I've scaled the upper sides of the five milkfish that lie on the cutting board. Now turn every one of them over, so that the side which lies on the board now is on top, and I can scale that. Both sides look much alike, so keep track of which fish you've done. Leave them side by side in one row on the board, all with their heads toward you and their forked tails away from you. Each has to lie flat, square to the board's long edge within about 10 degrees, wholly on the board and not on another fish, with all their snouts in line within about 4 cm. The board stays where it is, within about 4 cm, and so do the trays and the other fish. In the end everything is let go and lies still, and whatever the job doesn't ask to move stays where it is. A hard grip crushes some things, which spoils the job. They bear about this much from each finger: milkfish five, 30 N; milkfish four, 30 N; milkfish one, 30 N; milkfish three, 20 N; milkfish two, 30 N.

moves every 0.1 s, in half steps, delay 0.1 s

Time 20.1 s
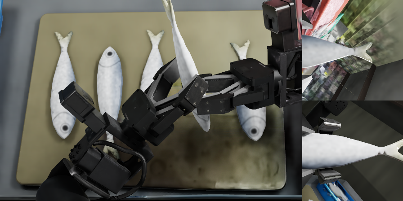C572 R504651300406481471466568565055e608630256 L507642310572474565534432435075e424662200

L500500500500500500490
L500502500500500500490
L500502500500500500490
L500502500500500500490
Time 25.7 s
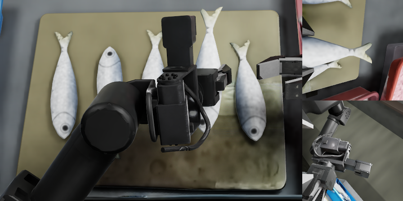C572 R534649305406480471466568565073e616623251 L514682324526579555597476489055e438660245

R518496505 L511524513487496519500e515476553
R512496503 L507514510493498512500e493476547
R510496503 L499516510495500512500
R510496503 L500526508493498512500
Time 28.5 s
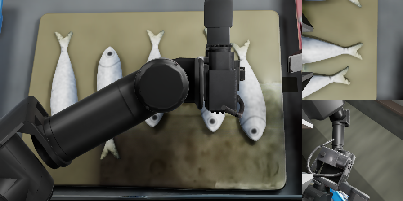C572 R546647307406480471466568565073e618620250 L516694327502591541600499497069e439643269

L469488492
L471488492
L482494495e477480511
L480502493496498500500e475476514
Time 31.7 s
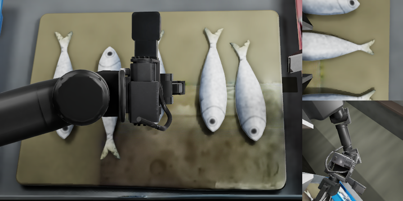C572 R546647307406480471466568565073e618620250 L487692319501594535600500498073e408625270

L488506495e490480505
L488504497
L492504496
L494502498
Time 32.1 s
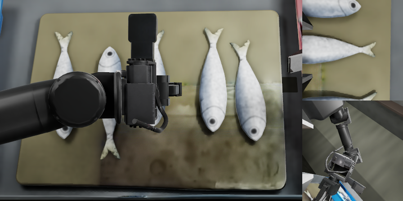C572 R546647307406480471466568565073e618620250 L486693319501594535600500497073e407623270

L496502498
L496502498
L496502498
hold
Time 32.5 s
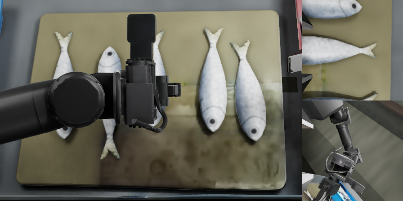C572 R546647307406480471466568565073e618620250 L485693319501594535600500498073e407623270

hold
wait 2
R496502500498502500500 L500512500
R494502500496502498500 L498522500498500500500
R490504501494504498500 L498532498
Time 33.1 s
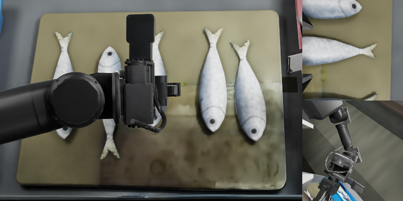C572 R545647307406481472467569564073e618620250 L485695319501594534600499498073e407623270

R488504501492504498500 L502534496
R492504498494502500500 L502526496
R488506499492506500500 L500524496
R482508499488508499500 L502526498
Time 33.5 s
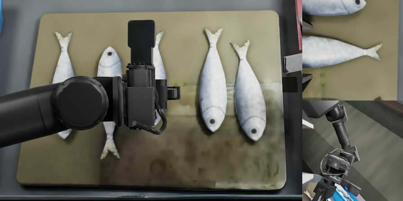C572 R543648308405480477469572562073e619620249 L485699319501594534600499498073e408625270

R480508497486508497500 L502526496
R478508499486508499500 L502520496
R478508499486508499500 L500510498500502502494
R478510499486508499500 L502504498500502502494e502492506
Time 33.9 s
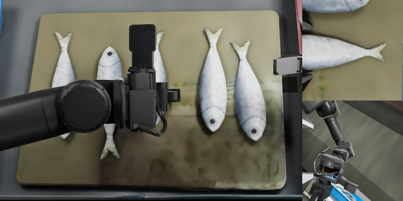C572 R539649308403480484474578556073e620621247 L485703319501594534600500498072e409626269

R480508499486508499500 L502502498500500500489
R480508499486508497500 L502498500500500500489
R480508499486508497500 L502500500500500500489
R478508499486508499500 L502500500500500500489
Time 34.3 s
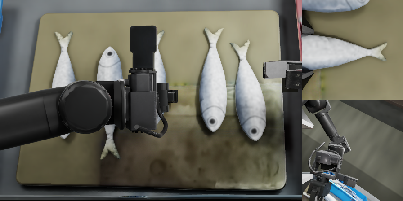C572 R535650309402480493479584550073e620621246 L485703319501594534600500498059e409625270

R478510497486508499500 L502500500500500500489
R478508497486506499500 L500500500500500500489
R480508497486508499500 L500500500500500500489
R478508499486508499500 L500500498500500500489
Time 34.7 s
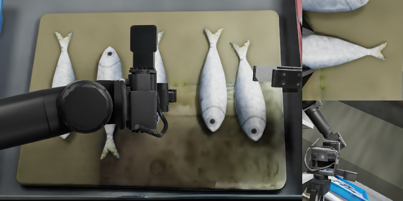C572 R530652309402481500483589542073e620622245 L485703319501594534600500498055e409625270

R480510499486508499500 L500490498500500500494
R478508499486508499500 L500482498500500500494e496484506
R482508497490506499500 L500472500500500496494e490480505
R488506499492504498500 L500464504500500492504
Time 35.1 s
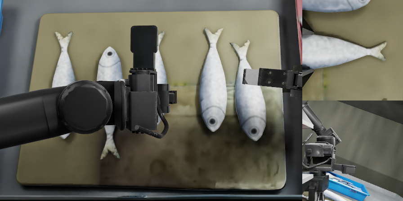C572 R526653309402483507486593535073e621623244 L485701318502594533600499498054e408623270

R490504501492504498500 L502464504499500490500
R490504499492504498500 L502464504501500490500
R490506497494504500500e499512490 L504464500501498488500
R490506499494504500500e497512490 L506464500499498484500
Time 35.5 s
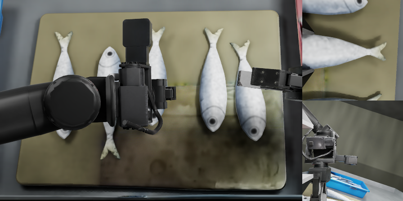C572 R525654310402484511488594531073e621623243 L486695317509594532600492498054e404621269

R486506499492504500500 L506464500499500480500
R486504499492504498500 L504466500499500480500
R484504499490506499500 L506468496498498474500
R482506499488508499500 L510468493498498468500
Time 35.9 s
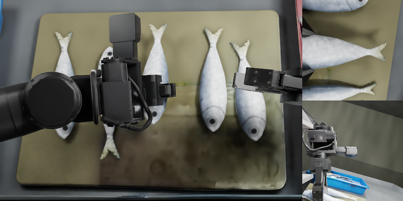C572 R522655310402486515490596526073e621625242 L488688316524592531597475498054e399619265

R486506499492504500500 L504480494499498478500
R486506499492504500500 L506480494497498478500
R482508501488508499500 L512474491496498468500
R486506497492506498500 L502480496499498478500
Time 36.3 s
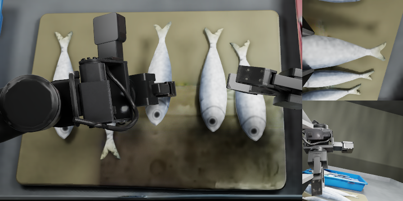C572 R519656311403488521492598519073e621626241 L491684314542586529590456500054e394618260

R486506495492504498500 L504480494497498478500
R484508499488506499500 L511472489496500468500e478506467
R486506497490504501500 L502480496499498478500e482508473
R484508497490504499500 L504482494497498478500
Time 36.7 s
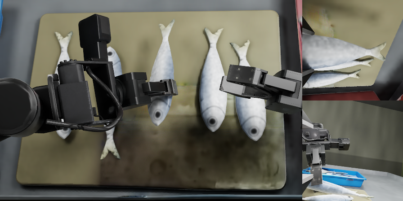C572 R517656310404490525494599514073e621626240 L492681313556578528581442502054e390617255

R480508499488508499500 L512474491496500468500
R484506497492504500500 L504482494499498478500
R484508495492504500500 L502484494497498478500
R482508501488506499500 L512472491496500468500
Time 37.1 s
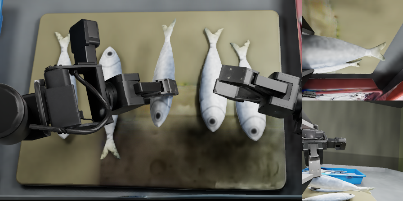C572 R514658311405493530495600508073e620627239 L495676311571566526568427503054e387618251

R484506497490504499500 L502482498497498478500
R484506497492506498500 L502484496497498478500
R482508497488508499500 L508474492496498470500
R486506495490504501500 L502484494497498480500
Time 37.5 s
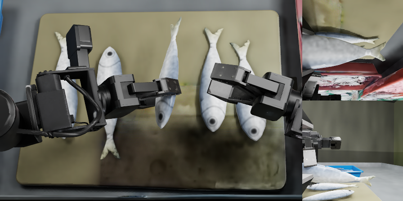C572 R511659311406497535497600501073e620628238 L496671309582551525551414506054e385618248

R484506497492504500500 L504484494497498478500
R482508499488506499500 L510474491496498468500
R482506495490504501500 L504484494497500478500
R484506497492504500500 L504484494497500480500
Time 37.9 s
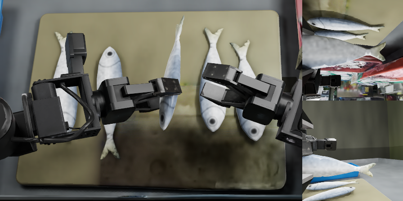C572 R508660311407499538497600495073e619629238 L498668308590537524536407508054e385619246

R484508499490506499500 L506474496498498472500e501518486
R484504497492504498500 L506482494497498476500e501518486
R482504499494502500500e490518495 L506488496497498482500
R480504503e486520497 L506484496499500482500
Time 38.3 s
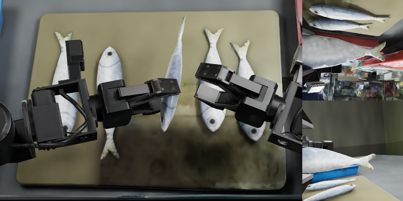C572 R505660312409502541498599490073e618631238 L499664307594522525520403510054e385621244

R480504503496502500500 L506484496499500484500
R484504505 L504488496497500486500
R484502503496502500500 L506488496497500486500
R486502505 L504490498499500490500
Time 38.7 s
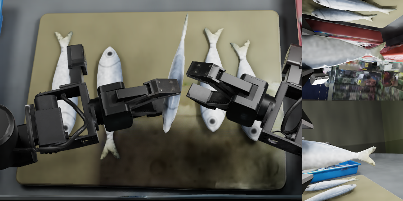C572 R502661313409504542498599488073e616634238 L500662306596512524510401512054e385622244

R486500503 L504492498500500492500
R488502505 L502492500500500494500
R490502505 L502494498500500494500
R490502505 L502492498
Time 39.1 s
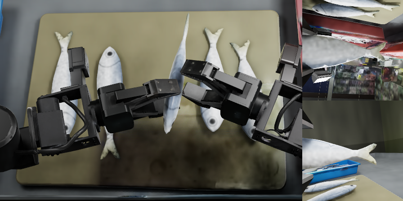C572 R500661313409504542498599487073e615635239 L500661305597508525505401512054e386623244

R488502505 L504494498500500496500
R490502505 L504492500500500494500
R490500505 L502494500
R490500505 L500496500
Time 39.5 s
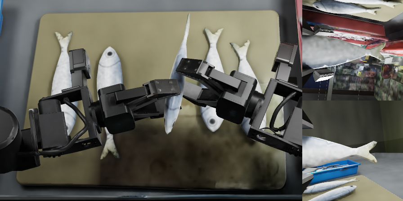C572 R498661314409504542498599487073e613636240 L500660305597505525502401512054e386624244

R490502505 L500496500
R490502505 L500496500
R492502504
R492500502
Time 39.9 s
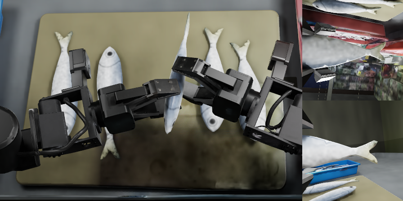C572 R497661315409503542498599487073e612637241 L500660305597505525502401512054e386624244

R492502502
R494502502
R496502502
hold
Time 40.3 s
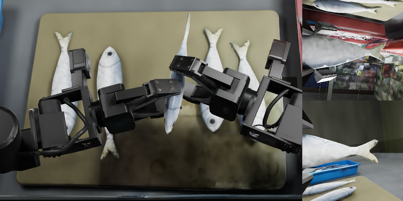C572 R496661315409504542498599487073e612637241 L500660305597505525502401512054e386624244

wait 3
R500500500500500500495 L500500500500500500506
R500500500500500500495
R500500500500500500493
R500500500500500500493
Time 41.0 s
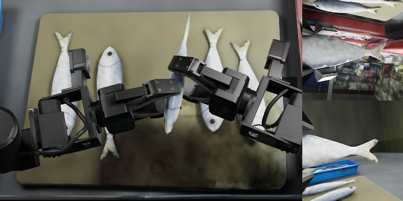C572 R496661315409504542498599487068e612637241 L500660305597505525502401512054e386624244

R500500500500500500493
R500500500500500500493
R500500500500500500493
R500500500500500500493
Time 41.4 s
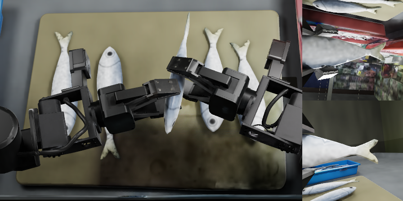C572 R496661315409504542498599487059e612637241 L500660305597505525502401512054e386624244

R500500500500500500493
R500500500500500500493
R500500500500500500493
R500500500500500500495
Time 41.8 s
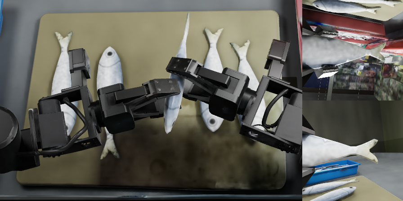C572 R496661315409504542498599487055e611637241 L500660305597505525502401512054e386624244

R500500500500500500506
L502500500500500500514
hold
hold
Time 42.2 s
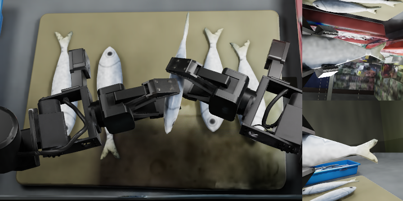C572 R496661315409504542498599487054e611637241 L501660305597505525502401512065e386624244

R498498500 L500500502500500500495
hold
hold
R504498498 L490500499500500500512
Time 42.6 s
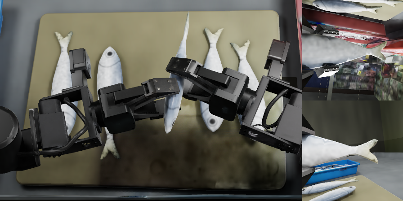C572 R496661315409504542498599487054e612637241 L501660305597505525502401512061e386623243

R508498496 L482500497500500500513
R512504495500500496500 L474502498500500504509
R514508495499498490500 L470502498500500508500
R514508497499498488500 L468500498500500508500
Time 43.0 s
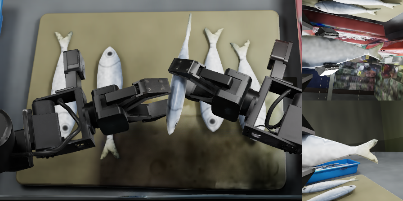C572 R497662315409507541502599487054e613636241 L496660304597507524504401513073e384621242

R508502500500500492500 L480498501
R500506504499498486500 L480502503501502510500
R498514506499496478500 L474504506499502516500
R498512508501496478500 L471500510501500516500
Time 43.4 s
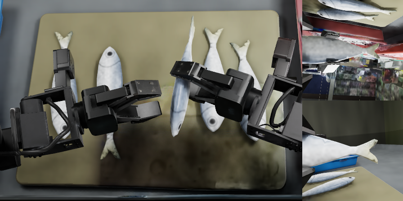C572 R498665315410518539513598486054e614634242 L492661304596514523511401513073e382618241

R496516508500496472500 L479500509501502518500
R497522512498494464500 L481504513499504522500
R495518512500494462500 L481502517501504522500
R495518512500494462500e482500529 L481504519501502522500
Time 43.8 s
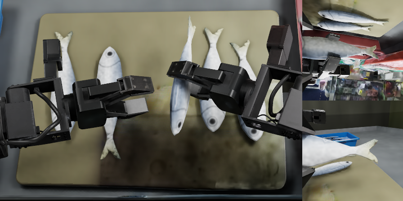C572 R498670317416541536538591485054e612633247 L488662306594528521526404513073e381615241

R493520510500494464500e476502529 L481504517499502524500
R493518514500494464500 L481504517501502524500
R495522514498494462500 L481504519501502524500
R493520514498492464500 L481508517499502522500
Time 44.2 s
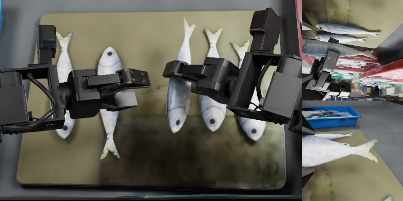C572 R498676319430564532563577486054e607632254 L484664309588544519542410513073e381613243

R495522514500492462500 L483508519501502522500
R497522514500494462500 L483508517501502524500
R495522512500494462500 L485508517501504522500
R495522512500494462500e448500539 L485508517499504522500e509510514
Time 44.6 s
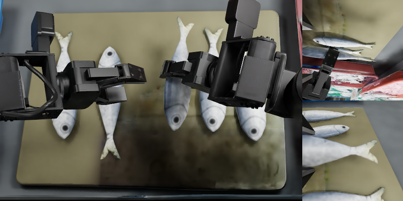C572 R497681321449581528582555489054e599631263 L481666312579558517557419512073e382612245

R493522512498494462500e442500539 L483512519499502524500e511510515
R493522512498494462500 L485514517499502522500
R495522514498494462500 L485516515499504522500
R497524514498494462500 L485516515501504522500
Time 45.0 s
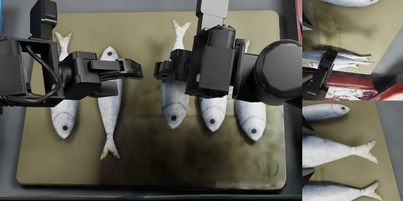C572 R497686323473593524595530492054e588630270 L477670315569571515570430511073e384613248

R497526512498494470500 L487512513501502518500
R496526508501496478500 L491510511499502514500
R500528508501498480500 L490510509499502512500
R498530506499496482500 L490510509501502512500
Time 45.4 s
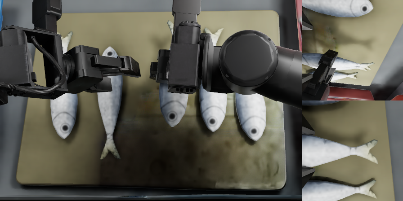C572 R496692325490597523599512494054e578627275 L475672317560578514578438510073e386614252

R500530506499498484500e467482518 L490512509501502514500
R502528506499498486500e473482516 L490514509499502514500
R502528506499498486500 L490514509499502514500
R500520504500500492500 L492510506501500510500
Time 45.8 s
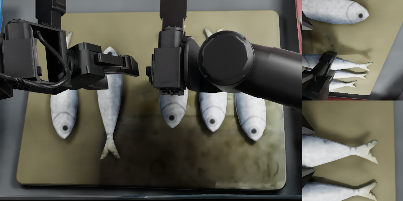C572 R496698326499597522600502496054e573626278 L473675319552584513584446510073e388614254

R500518500 L490514509501502512500
R502518500e494492506 L485520511499502520500
R502516498e496488506 L488514509499502514500
R504508502 L491514511501502514500
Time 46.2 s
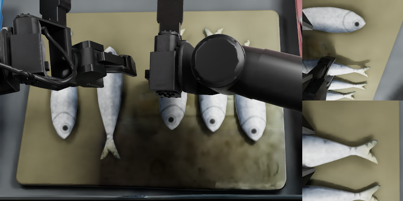C572 R496701326500598522600501496054e571625278 L471677321544589512589454509073e390614257

R502506502 L485522513501502520500
R500506500 L492516508499502514500
R500504500500500498514 L489516511499502514500
R500502500500500498514 L485520513499502518500
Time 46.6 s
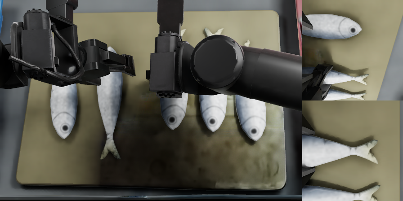C572 R496702326501597523600500496057e570624279 L469681323534593512593465507073e392615260

R500502500500500500511e498486506 L490518509501502514500e515512511
Re500484508 L490518509501502514500e517514511
R504500502 L486524509499502518500
L490520509499502514500
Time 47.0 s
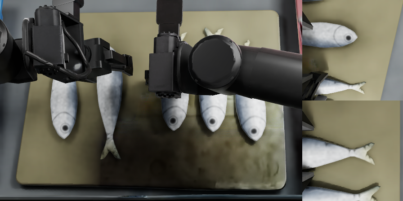C572 R496702326501597523600500496068e570623280 L466685325523597511597476506073e396617263

R502492498 L488518509499502514500
R502484498 L485520513499502518500
R500482502 L489520511499502516500
R498478504 L490516507501502512500
